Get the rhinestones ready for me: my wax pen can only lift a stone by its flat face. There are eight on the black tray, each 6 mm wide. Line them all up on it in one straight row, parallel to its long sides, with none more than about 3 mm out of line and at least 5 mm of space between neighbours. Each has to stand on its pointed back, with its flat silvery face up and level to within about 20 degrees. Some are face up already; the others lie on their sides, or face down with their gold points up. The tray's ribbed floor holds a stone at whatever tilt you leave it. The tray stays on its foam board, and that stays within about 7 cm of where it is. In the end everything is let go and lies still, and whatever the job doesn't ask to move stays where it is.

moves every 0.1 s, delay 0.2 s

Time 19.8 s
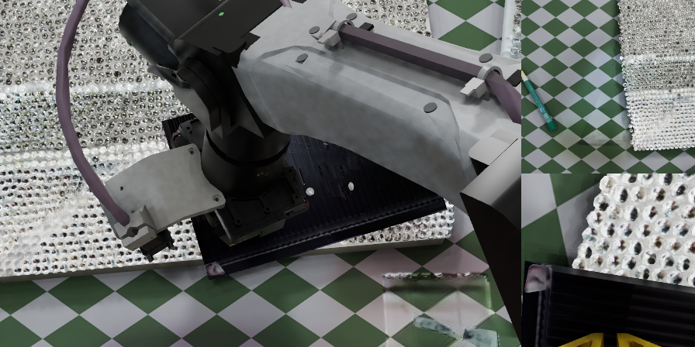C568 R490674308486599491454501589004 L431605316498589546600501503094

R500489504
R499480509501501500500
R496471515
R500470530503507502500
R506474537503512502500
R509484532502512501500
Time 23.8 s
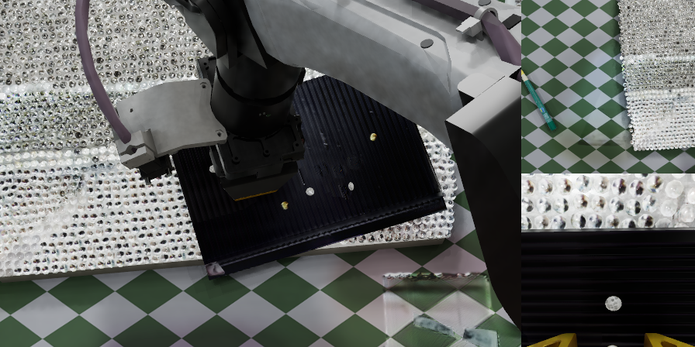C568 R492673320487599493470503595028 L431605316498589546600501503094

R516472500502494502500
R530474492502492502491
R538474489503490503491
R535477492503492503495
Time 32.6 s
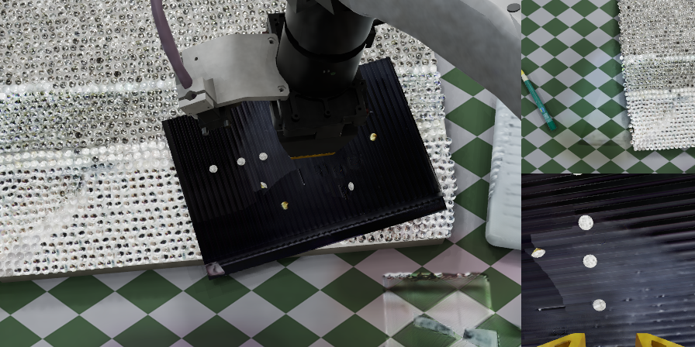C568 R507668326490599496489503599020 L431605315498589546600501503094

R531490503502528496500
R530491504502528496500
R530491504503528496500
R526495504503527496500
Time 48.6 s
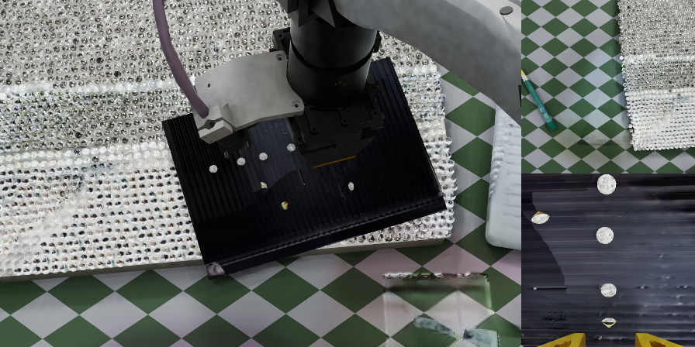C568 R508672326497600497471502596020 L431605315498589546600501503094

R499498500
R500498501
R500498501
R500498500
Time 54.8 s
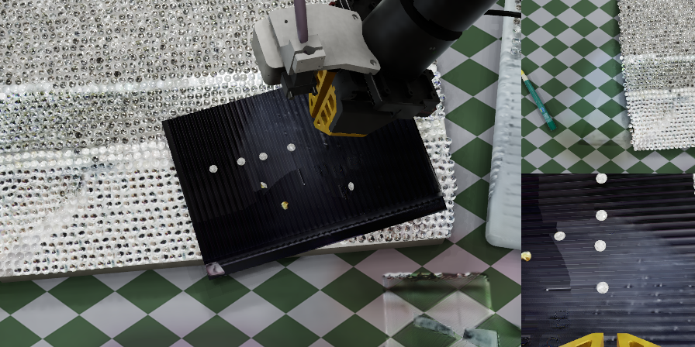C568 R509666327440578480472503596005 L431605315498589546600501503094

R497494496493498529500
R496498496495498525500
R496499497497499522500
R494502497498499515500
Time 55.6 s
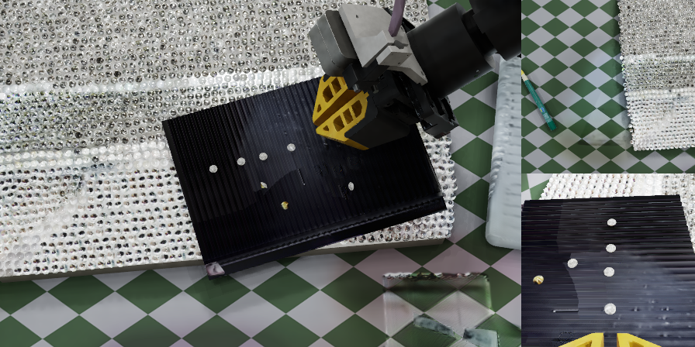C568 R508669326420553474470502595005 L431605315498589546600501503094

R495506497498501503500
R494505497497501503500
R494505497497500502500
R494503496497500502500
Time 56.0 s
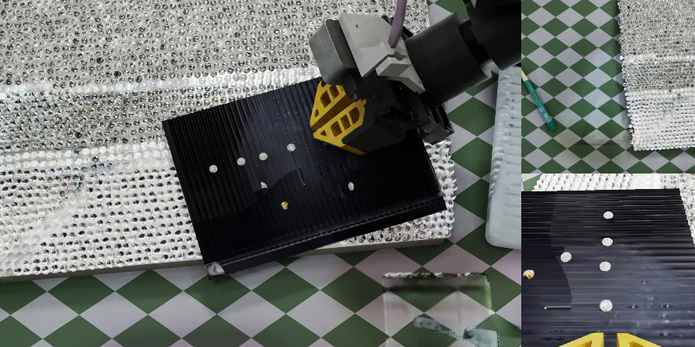C568 R508672326419553475470500595005 L431605315498589546600501503094

R494500497498500502500
R494498497
R495498497
R495498497498500502500
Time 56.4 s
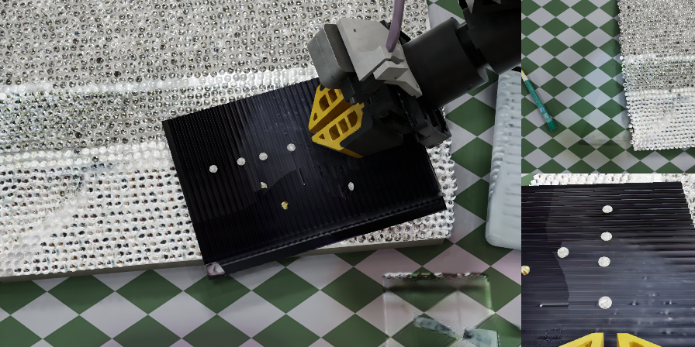C568 R507673326419553475470501595005 L431605315498589546600501503094

R495498497
R496498497
R497499498
hold
hold
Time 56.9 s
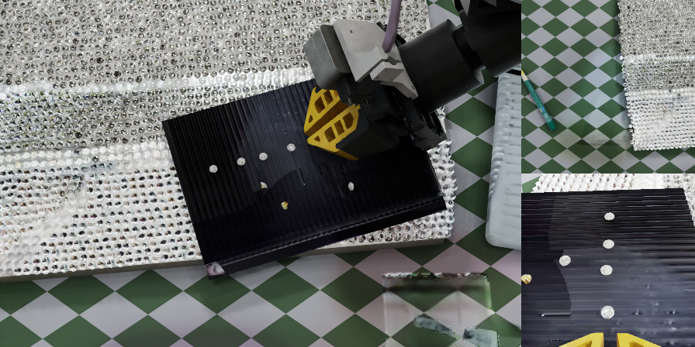C568 R506672325418551474470502595005 L431605315498589546600501503094

hold
hold
R500500500500500500525
R500500500500500500525
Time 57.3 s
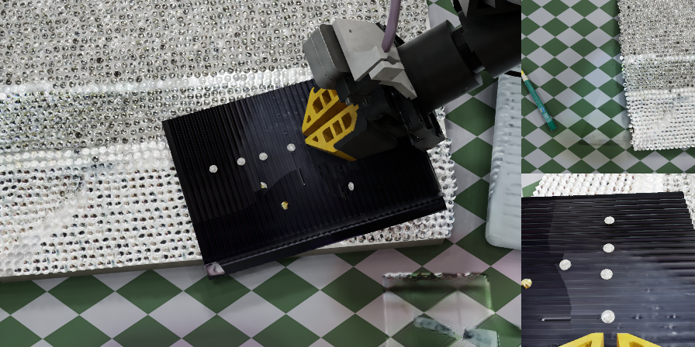C568 R506672325418551474470502596005 L431605315498589546600501503094

R500500500500500500513
hold
hold
hold
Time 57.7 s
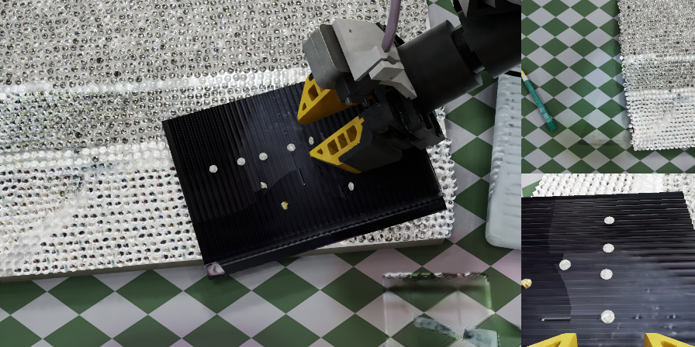C568 R506672325418551474470502596028 L431605315498589546600501503094

R499495499
R498489499
R497481498
R497473499502500499500
R498472501505500493500
R499473504509500487500
R502477505510500480491
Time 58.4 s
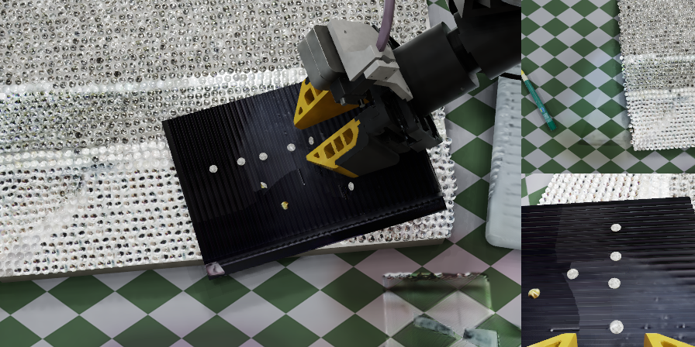C568 R505670324419551472470504595028 L431605315498589546600501503094

R505483506511501475491
R507486509512501472495
R509485512514502471500
R511484515515502471500
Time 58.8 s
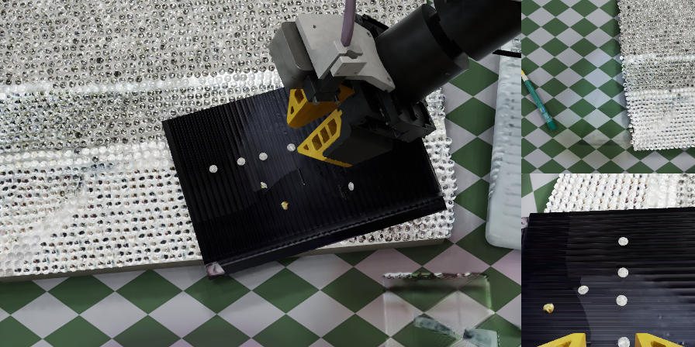C568 R504666322431568474469505595020 L431605315498589546600501503094

R513484515515502471500
R514487516515502471500
R514490516515502471500
R513492514515503471500
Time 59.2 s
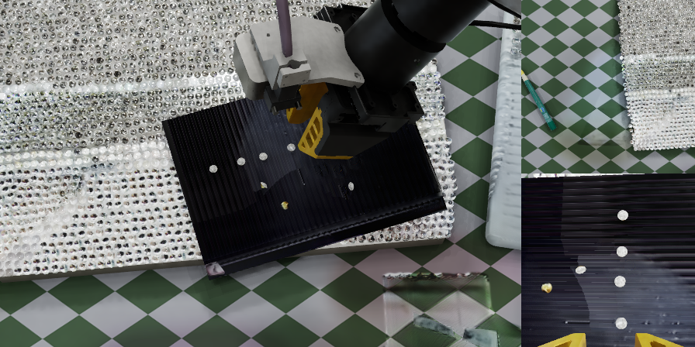C568 R505666324453586479468505595020 L431605315498589546600501503094

R512492514516503471500
R511492513516503472500
R511492514516502474500
R510494514513503480500
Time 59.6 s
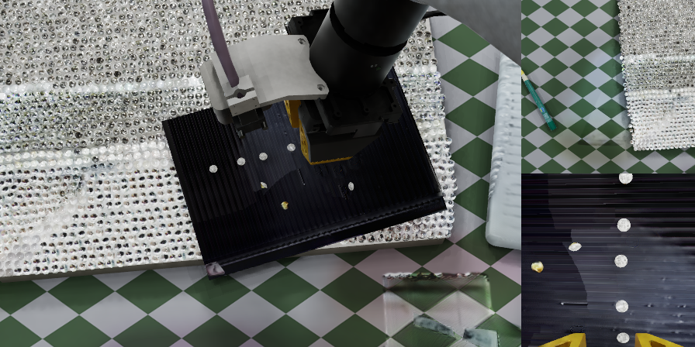C568 R505668323478597487468506595020 L431605315498589546600501503094

R510497514510503485500
R509499513508503489500
R507499511506502492500
R505500509505501495500
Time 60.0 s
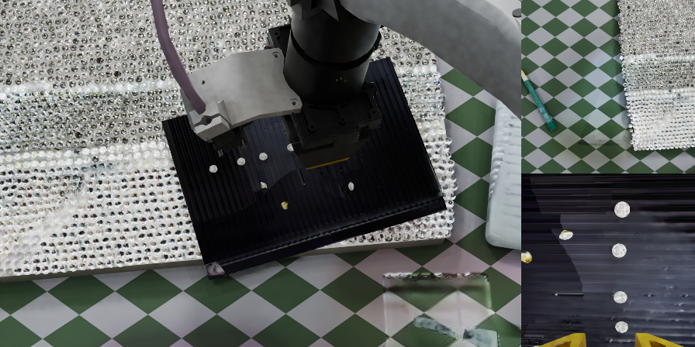C568 R507669324494600494470504595020 L431605315498589546600501503094

R504501508505500496500
R503504507504500497500
R504505505503500496500
R506504503502500496500
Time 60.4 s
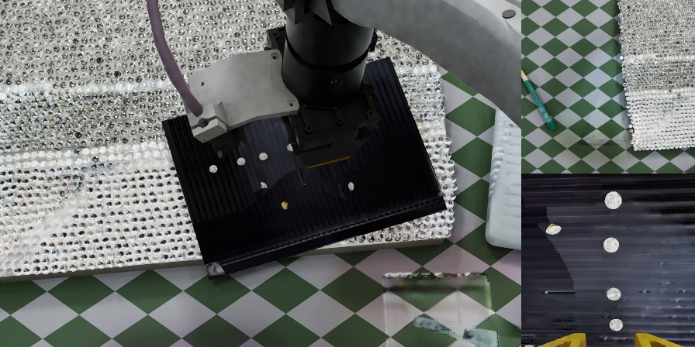C568 R506670325495600497471502596020 L431605315498589546600501503094

R506502503502500496500
R506501504502500496500
R505500504502500497500
R505500504503500497500
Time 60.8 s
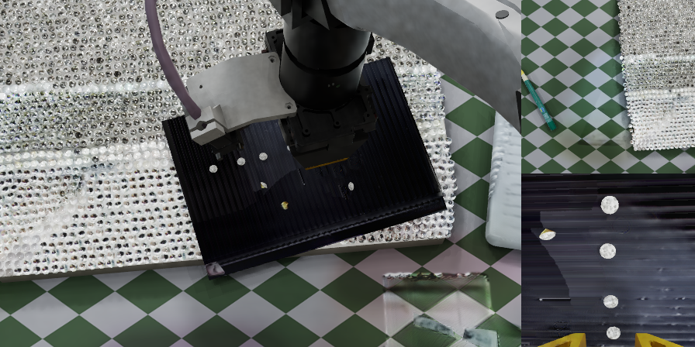C568 R506671325495600496471502596020 L431605315498589546600501503094

R504499504502500497500
R504499502
R502499501
hold
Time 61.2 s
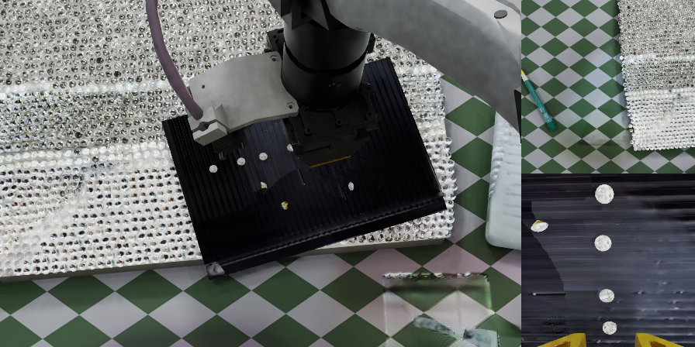C568 R508671326498600498471501596020 L431605315498589546600501503094

hold
hold
hold
R498502500
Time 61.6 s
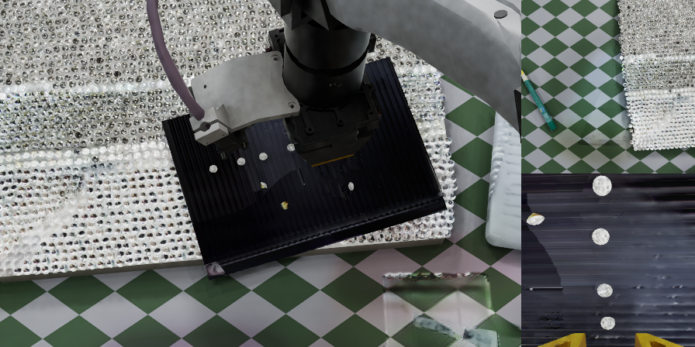C568 R508671326499600498471501596020 L431605315498589546600501503094

R497504499
R497506498
R497509497
R497511497
R499509496
R500507497
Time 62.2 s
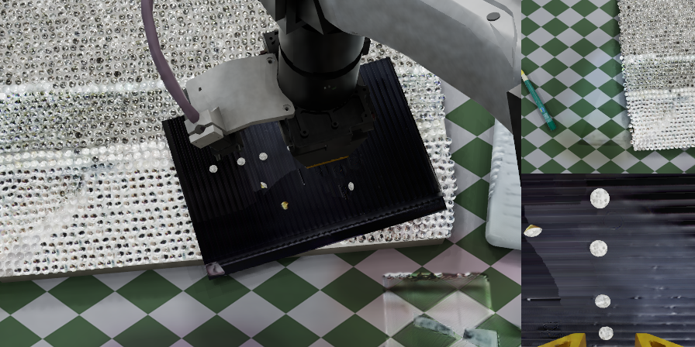C568 R507673326498600499471501596020 L431605315498589546600501503094

R501505498
R501504498
R501504498
R501504498
R500503499
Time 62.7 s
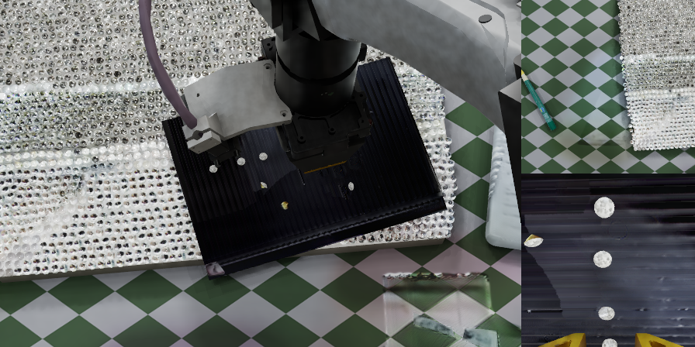C568 R507674325499600498471501596020 L431605315498589546600501503094

hold
hold
hold
hold
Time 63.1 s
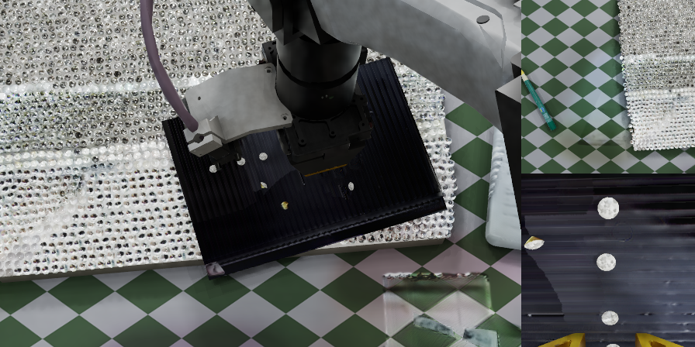C568 R507674325499600498471501596020 L431605315498589546600501503094

R500500499500500500485
R500500499500500500485
R500500499500500500494
hold
hold
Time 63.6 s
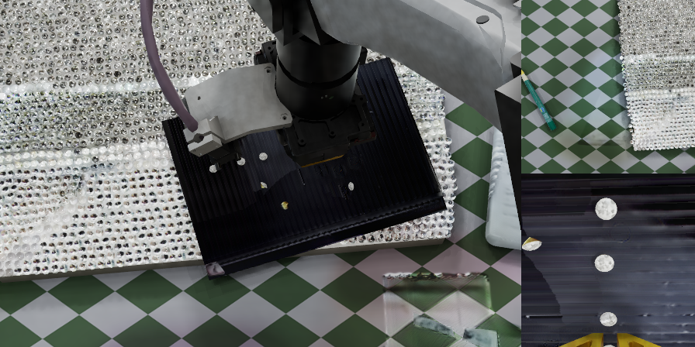C568 R507674325499600498471501596005 L431605315498589546600501503094

hold
R499494501500500500506
R498489502
R496481505500500501500
R494473509501500503500
R492474514501500510500
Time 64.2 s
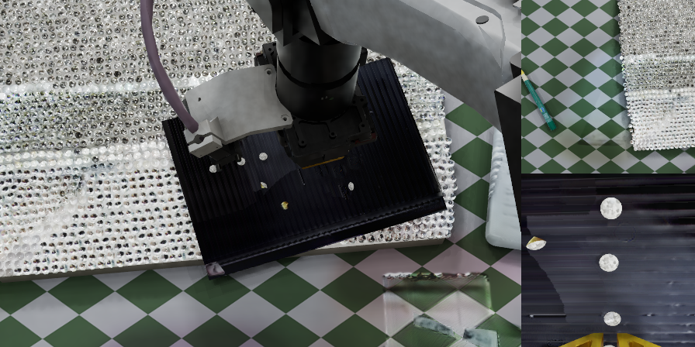C568 R507673324500600496471504596005 L431605315498589546600501503094

R493479512499500516500
R495482508496499522500
R498480508495500526500
R498479506495499529500
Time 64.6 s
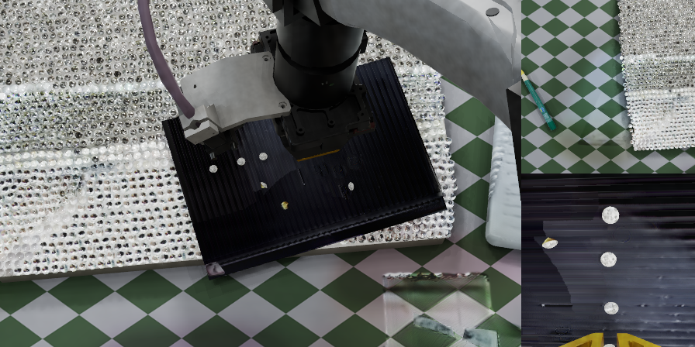C568 R506671326489599492472505596005 L431605315498589546600501503094

R497477503495498531500
R496475503496498532500
R496475503496498533500
R496476503496498533500
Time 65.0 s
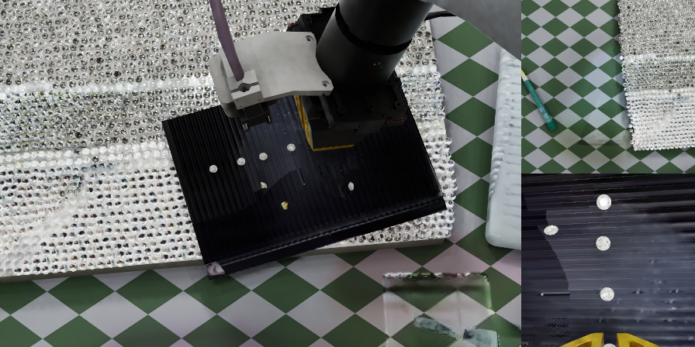C568 R507670326467593484473507596005 L431605315498589546600501503094

R497477504497498533500
R498480503497498533500
R499485502495498532500
R499490501494498532500
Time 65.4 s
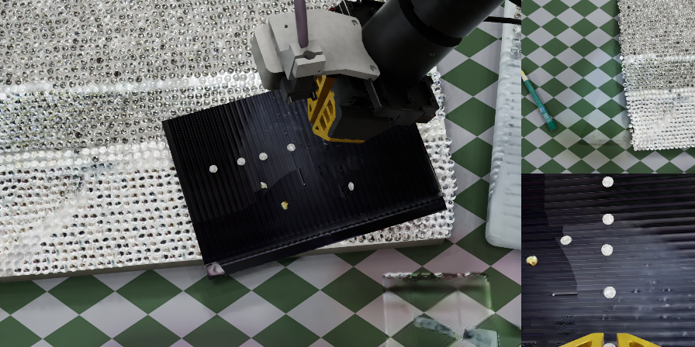C568 R508666326440577479472504596005 L431605315498589546600501503094

R499492500494498531500
R498493503497499527500
R498494505500500524500
R496497506502501517500
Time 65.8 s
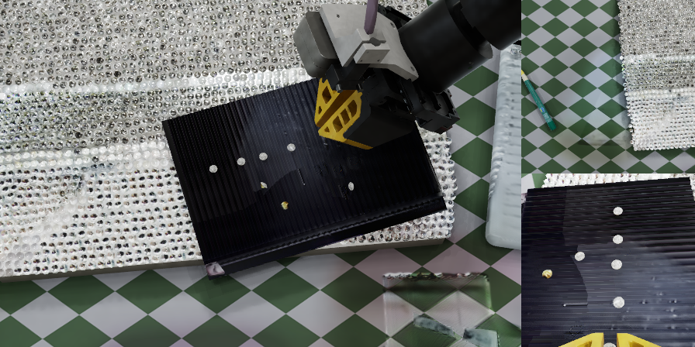C568 R509668325425559472470507595005 L431605315498589546600501503094

R496500506503502512500
R496502505502502508500
R497503504501502505500
R497503503500501504500
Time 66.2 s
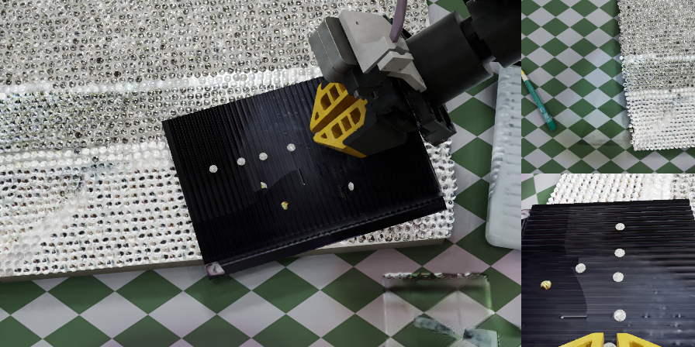C568 R507670325419551472469503595005 L431605315498589546600501503094

R497503503500502504500
R497504504500502504500
R496504503499502503500
R497501502499501503500
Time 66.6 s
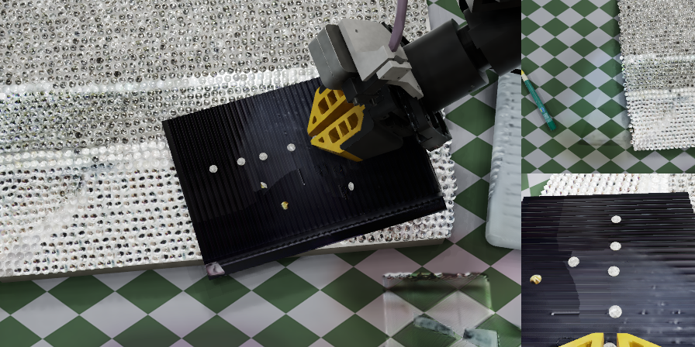C568 R507672325418550473469501595005 L431605315498589546600501503094

R497498502499501503500
R497497501499501503500
R497498502499501503500
R497497502499501503500
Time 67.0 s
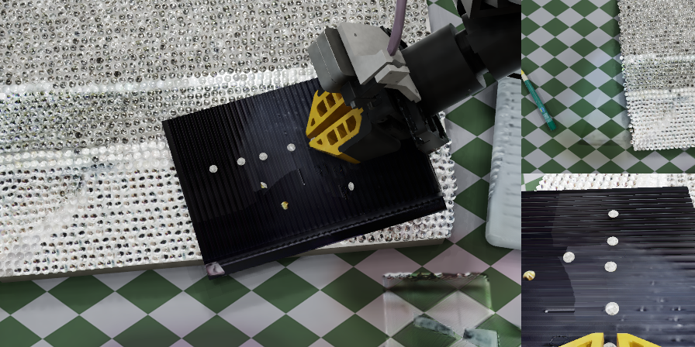C568 R507673325418550473470502595005 L431605315498589546600501503094

R498498502499501503500
R498498502
R499498502
R499498502
R500498502
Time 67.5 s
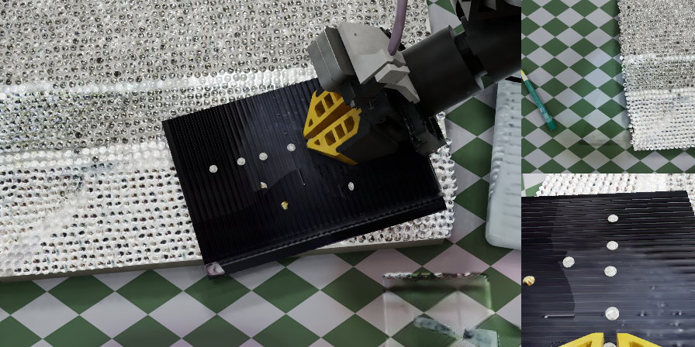C568 R506673325417548473470502595005 L431605315498589546600501503094

R500498502
R500498502
R500499502
R500499502
R500499502
R500499502
R500499502
R500499502
R500499502
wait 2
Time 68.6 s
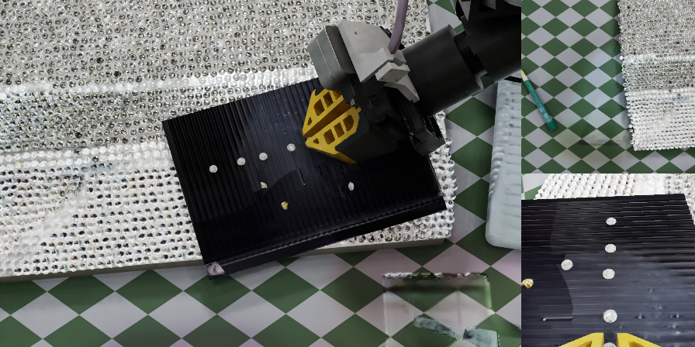C568 R506673325416548473470502596005 L431605315498589546600501503094

hold
hold
R500500500500500500521
R501500500500500500521
R501500500500500500512
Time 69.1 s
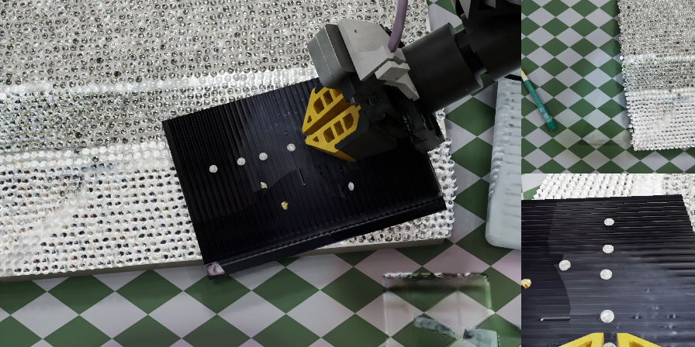C568 R506672325416548473470502596013 L431605315498589546600501503094

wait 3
R499495500
R498489499
R497480496501501499500
R495471493
R496466482502506496500
